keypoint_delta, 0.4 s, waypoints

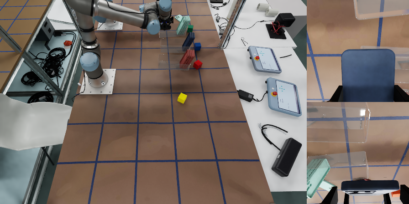R 63 773 1134, -1 82 58, -100 0 -2, 88. L 61 795 1193, 0 94 -34, 100 0 2, 73. Camera 1006, -1 87 50, 100 1 0

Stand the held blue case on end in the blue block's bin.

R499504500464500499540500501 L500498500515500500485500500
